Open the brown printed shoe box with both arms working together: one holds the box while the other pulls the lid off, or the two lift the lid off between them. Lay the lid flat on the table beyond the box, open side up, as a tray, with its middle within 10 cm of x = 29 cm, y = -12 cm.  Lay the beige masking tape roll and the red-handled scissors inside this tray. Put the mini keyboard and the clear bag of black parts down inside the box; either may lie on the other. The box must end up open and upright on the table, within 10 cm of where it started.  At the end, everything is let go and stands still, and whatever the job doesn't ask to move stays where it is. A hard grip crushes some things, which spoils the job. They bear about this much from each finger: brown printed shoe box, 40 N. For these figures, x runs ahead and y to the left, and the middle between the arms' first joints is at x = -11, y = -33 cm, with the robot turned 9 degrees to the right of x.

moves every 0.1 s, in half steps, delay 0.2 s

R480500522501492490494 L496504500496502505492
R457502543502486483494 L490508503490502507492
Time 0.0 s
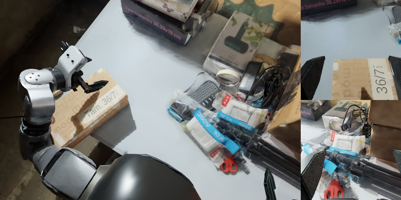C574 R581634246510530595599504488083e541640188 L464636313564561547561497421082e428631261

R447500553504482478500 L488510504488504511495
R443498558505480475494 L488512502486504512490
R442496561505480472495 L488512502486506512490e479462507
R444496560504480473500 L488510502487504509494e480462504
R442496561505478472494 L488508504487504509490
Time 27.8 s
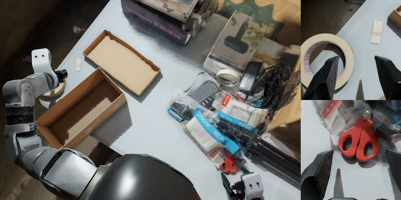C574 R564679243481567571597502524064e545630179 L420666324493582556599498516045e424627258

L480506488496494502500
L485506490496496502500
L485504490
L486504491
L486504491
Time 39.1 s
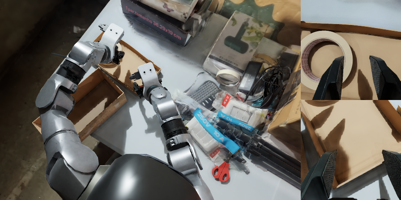C574 R491670320466569564591506542064e522627250 L474666344532582547582501443032e442619285

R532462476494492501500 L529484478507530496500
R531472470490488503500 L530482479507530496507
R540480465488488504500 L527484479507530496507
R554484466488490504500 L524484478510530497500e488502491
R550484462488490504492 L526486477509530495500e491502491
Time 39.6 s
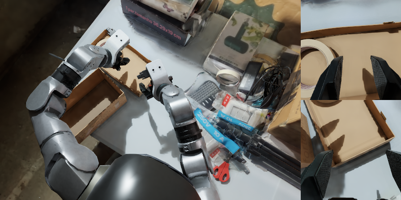C574 R502663315464573558589508545064e530629248 L479664338544580541567501426037e438618282

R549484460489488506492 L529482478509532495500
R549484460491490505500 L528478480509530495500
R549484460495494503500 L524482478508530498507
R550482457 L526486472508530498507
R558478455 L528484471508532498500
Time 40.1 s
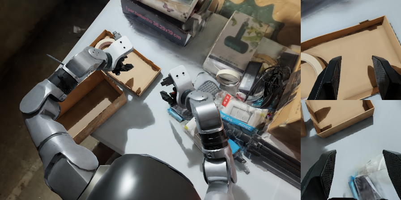C574 R515662305460577549586514549057e543629243 L484662332554577533550503413041e436617281

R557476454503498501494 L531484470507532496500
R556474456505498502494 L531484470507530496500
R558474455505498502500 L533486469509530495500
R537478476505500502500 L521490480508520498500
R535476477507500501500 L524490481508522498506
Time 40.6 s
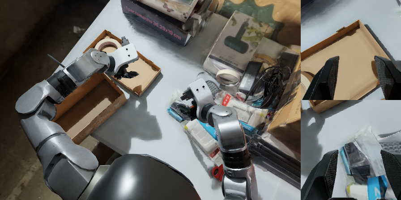C574 R529660293460578548586513549051e554629234 L490661325562575523529505404044e434616280

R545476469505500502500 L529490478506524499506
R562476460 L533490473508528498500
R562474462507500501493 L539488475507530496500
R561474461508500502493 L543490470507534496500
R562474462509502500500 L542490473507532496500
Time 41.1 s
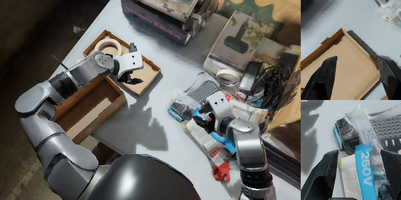C574 R539658284461579548586513549049e561627223 L495660320565575514511508401050e435616281

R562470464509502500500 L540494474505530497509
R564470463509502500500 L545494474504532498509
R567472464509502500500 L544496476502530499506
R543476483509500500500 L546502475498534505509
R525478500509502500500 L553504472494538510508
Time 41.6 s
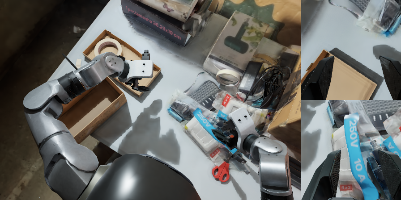C574 R552656273461578549586512549045e566623211 L503659313568574499487510401058e440618283

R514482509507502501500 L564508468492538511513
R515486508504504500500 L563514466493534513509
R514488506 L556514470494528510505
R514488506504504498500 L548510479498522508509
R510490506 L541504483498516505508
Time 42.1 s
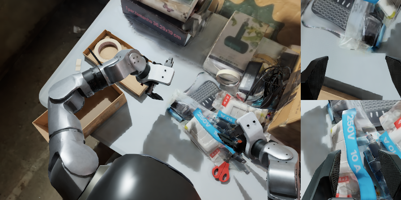C574 R554655272460577550586512550045e567621208 L517661306559577477461503408073e452620288

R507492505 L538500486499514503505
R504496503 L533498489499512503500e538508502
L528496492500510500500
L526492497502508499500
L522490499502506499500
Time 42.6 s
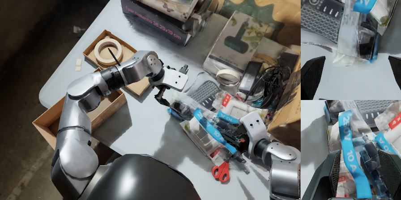C574 R555654273461576552586511549045e567621208 L523664302553579469452498413081e460621290

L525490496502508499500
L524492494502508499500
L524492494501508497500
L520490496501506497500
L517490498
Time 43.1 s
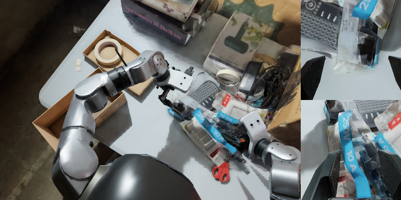C574 R555654273461576552586511549045e567621208 L525664301551579467448497414081e464622290

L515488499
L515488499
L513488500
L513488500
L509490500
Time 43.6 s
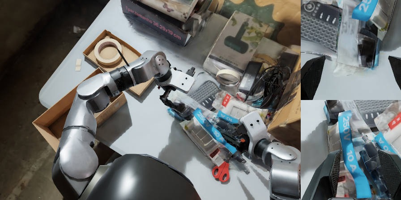C574 R555654273461576552586510549045e567621208 L526664301551579466448497415081e465622290

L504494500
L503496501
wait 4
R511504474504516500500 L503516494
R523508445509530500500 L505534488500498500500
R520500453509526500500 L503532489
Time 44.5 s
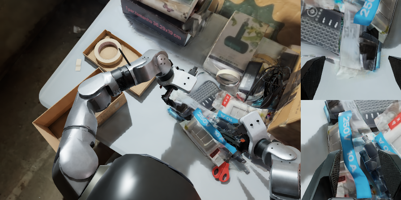C574 R555654272462576553587510547045e566621205 L528663301551579466447498415081e466622290

R523488463515526494509 L500540491
R525494454515532494509 L502546492
R523508438514540497511 L506556490
R522506443518542495506 L503556494
R516514446516544491508 L500538496501498502460
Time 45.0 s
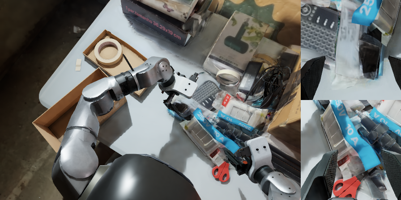C574 R560658258477574564597509524055e557625189 L530671298552579467447499415081e468625288

R514522445513544491505 L495522498501498502460
R508530448509544488507 L493512499501500502460
R504536448508542489505 L495510498499500503460
R495540453507542492507 L493510499499500503460
R489544458505540493505 L492510498499498503460
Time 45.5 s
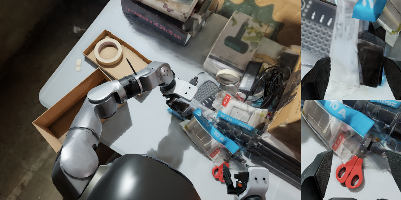C574 R562664246505568573599504490066e539630176 L530674298552579467447500415062e470627287

R479546470503540496500 L489500501504498507490
R473546480499540498500 L487490505507498512490
R466550491498542501500 L476488511508500514490
R460550497496542502500 L474484519507500512490
R466534500496524502500 L468484524507502510490
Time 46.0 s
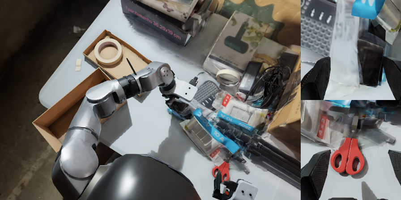C574 R560673240532566569590501457071e521632174 L528674299549582470448499414062e468626288

R475520500495508503500 L465482528506502508490
R484508500 L462480530506502506490
R484506500 L462478532507502505490
R484506500 L463472533507504505490
R484504500 L462468534507504505490
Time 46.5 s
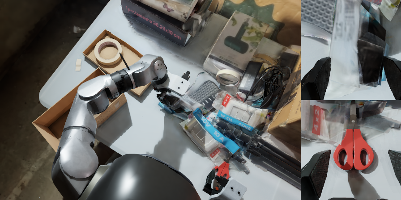C574 R558677241540566563585500447071e514634176 L519672305542587474449498414062e464622289

R487502500 L466456530507504505490
R491500500 L472452524507502505490
R496500500 L486452517506502503490
L492458511
L494462510503500501490
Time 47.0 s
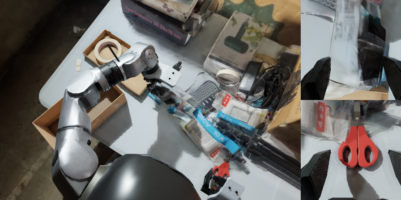C574 R556678241538567563585501448071e514634176 L512665310537590477448500415062e460618291

L496464509
L499466507502500499490
L499470507
L499474507502502499490
Re508496494 L499474507
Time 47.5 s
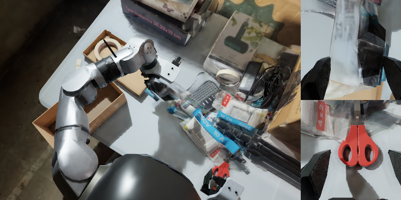C574 R556678240538567563585501448071e514634176 L510660312535591478448499414062e458615292

Re510496493 L499474507504500498490
L498474508e496474505
L501478506e497476504
L503486501
L505494497
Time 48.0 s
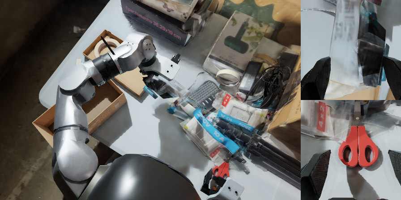C574 R556677241538567564585500448071e515633175 L509657313534592481448501414062e458613292

L505490502
L505490502
L505490502
L504490503
L504492503
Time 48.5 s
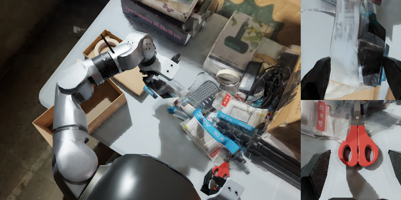C574 R556678240538567563585501448071e515633175 L509657312534592479448500415062e458611293

L502494504
hold
hold
hold
hold
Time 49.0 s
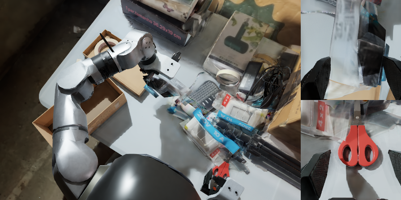C574 R556678240538567563585501448071e515633175 L510656313535591480448501415062e457611292

R502506504 L494496501501486497490
R503510505 L488492504502470492490
R504514507 L486488503503458489490
R505512509 L488486499502456487490
R506512511 L488482502502456487490
R507512510 L486480503502456487490
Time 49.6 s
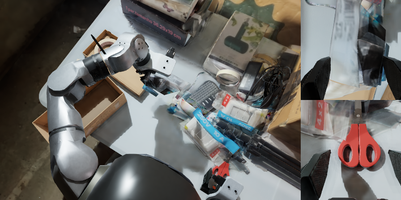C574 R556680241538568563585501448071e516634176 L507654314543590490467505406062e451611291

R506512508 L478480501502456487490
R506512508502498499500 L472480499504456486490
R504508507502498499460 L463480495504456486490
R503504505501498497460 L459478490504456486490
R501502502499500498460 L449478485501458490490
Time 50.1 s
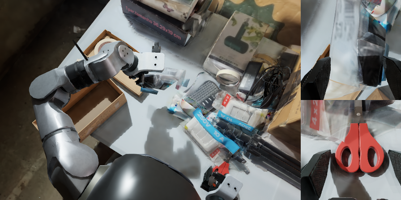C574 R558682243538567564585501448058e517636177 L501650314552585508501509400062e442611287

R501502502500500500460 L443476483501460493490
R500502500500500500460 L436476478499464498490
R500502500498500501460 L429478474498464501490
L447482481498476501490
L444484480498478501490
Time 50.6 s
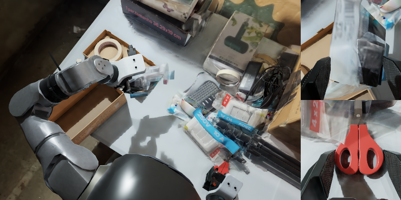C574 R558682243538566564586501448057e517636177 L488647310550584522532506405062e432613279

L437488475496478502490
L422490469497476504490e455492442
R497500490 L423486471498476501490e458492439
R493496483 L424484473499476503490
R492494477 L429480477500476500490
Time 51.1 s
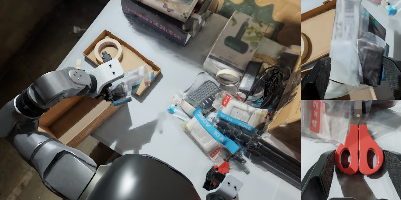C574 R558682243538567564586501448057e516635177 L472646303544586527548503412062e424614268

R492490477 L420488470497474504490
R494486476 L419490471497474504490
R495482478 L419490476500472504490
R498472479 L417490477498472505490
R499464482507498496490 L416490475498472505490e486460410
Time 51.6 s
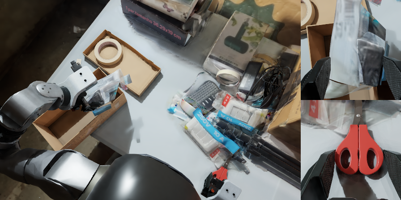C574 R555682237537569562585501448057e514632174 L457643296539586532563500422062e418612253

R501462486507498496490 L422492478497474506490e489454417
R507452492507498496490 L444514485500482504490
R512440493505500497490 L460536494501490502490
R510452497 L471560493497494504490
R505472502 L481572490494498506490
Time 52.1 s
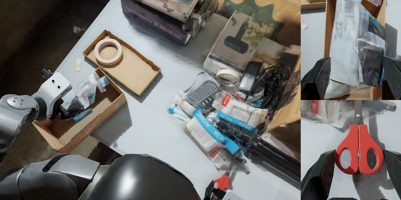C574 R556675232538568563585500448057e512627170 L444643292534586538574500433062e416608239

R503488505 L485576490494496506490
R502492504 L485578490494496506490
R502492504 L484580488494498506490
R503492505 L483580486495498507490
R502492504e511492492 L485580485495498507490
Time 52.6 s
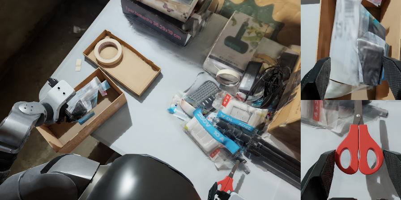C574 R556672232538568562585501448057e512625169 L444657293534586537574500433062e417612235

R501496502e511490492 L487578484494498506490
L488564482494498506490
L488548482494498506490
L488528482494500506490
L488518482494500506490
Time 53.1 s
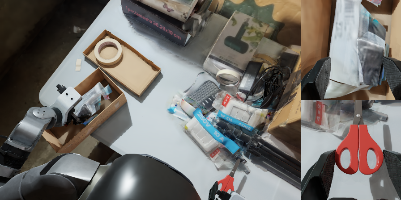C574 R556671232538567564586501448057e513624168 L444669293533586538575500434062e418617235

L488512482494500506514
L488510482494500506511
L489510483494500506509
L489510483494500506500
L491508484496500505500
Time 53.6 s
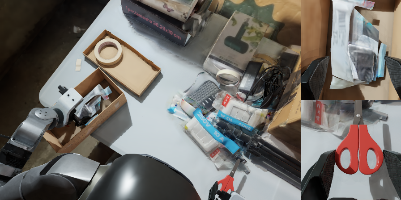C574 R556671232538567564585501448057e514624168 L443670293533587537575501434071e418617235

L494504489
L497472495
L499440498
L502444499
L505442502
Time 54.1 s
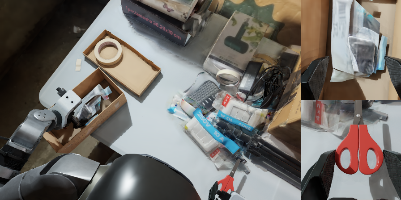C574 R556671232538567564585501448057e514624168 L441668291530589536575502434071e418615234

L503444501
Re511492494 L503442501
Re511492494 L503460501
L502468499
L501472497e496476502
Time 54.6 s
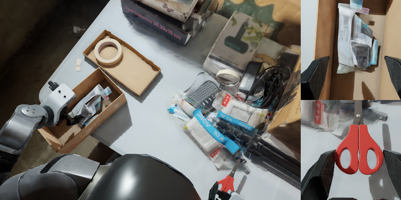C574 R556672232538567564586500449057e514624168 L442656291530588537575502434071e417610234

L502470499e496474502
L503474501
L502476504
L500482500
L500484500
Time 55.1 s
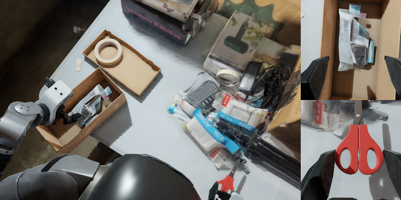C574 R556671232538567564585501448057e515623168 L442651291530588537575502434071e416607235

Re511492494 L500484500
Re512492493 L500484500
L499488498
L499494498
hold
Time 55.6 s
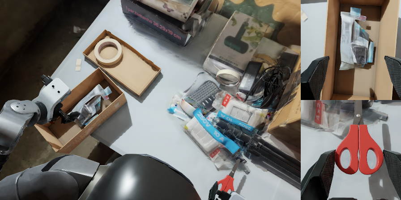C574 R556671232538567564586501448057e516623167 L442648291530588537575502433071e416606235

hold
hold
hold
hold
hold
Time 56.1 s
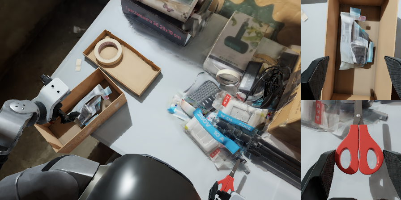C574 R556671232538567564585501448057e516623167 L442647291531588536574502433071e416605235

hold
R514472504513496502490
R527446508526492506490
R530440509528492505490
R533434514531492506490
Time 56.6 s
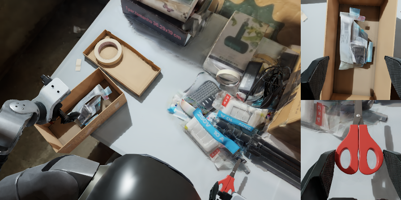C574 R558668233535564568586506450057e517622166 L442647291531588536575501433071e416605235

R533428519533492507490
R529440516528494505490
R514446534525490509490
R497452549522482515490
R479462566518478520490 Le499488498
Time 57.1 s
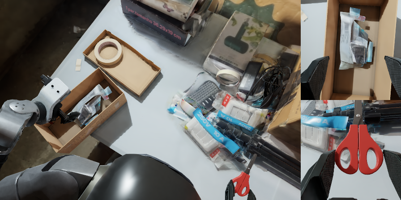C574 R563655236528550582588520458057e523620166 L442647291531588536575501434071e416605235

R467474570512478523490 Le499486498
R463484566509480520490e559516521
R456490567507480521490 L505496504
R455492568507480521490
R456492569505480522490
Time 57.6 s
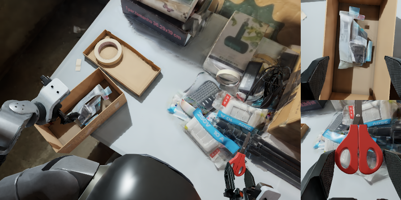C574 R556650251506544590590536476057e535624170 L442647291531588536575501434071e416604235

R454498566505480522490
R451500565505480522490
R452502562504480520490
R448506560500480509490
R445510562496482497490
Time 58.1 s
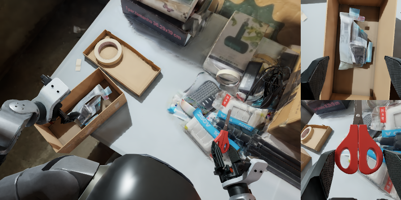C574 R546648266486538591586550492057e545631180 L442647291531588536575501434071e416603235

R445510559494482489490 Le499486498
R444514557493482483490 Le499484498
R443518555492482481490
R441518555494482480490
R441518555494482480490
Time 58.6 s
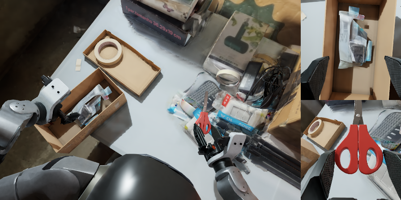C574 R534650279476542588589545503057e549638195 L442647291531588536574501433071e416602235

R441520555496484480490
R443520555496484480490
R443518555495482478490
R442516556495482478490
R442516556495482478490
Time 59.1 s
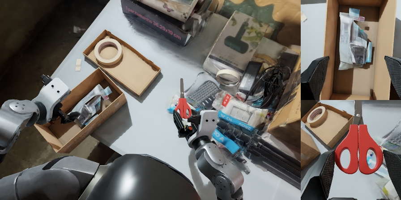C574 R521654290471548582593534513057e548641212 L442647291531588536575501433071e416602235

R444518557497482477490
R444516560497482477490
R445514559498482479490 Le500488500
R443512558498482479490 Le500486500
R444514560498484479490
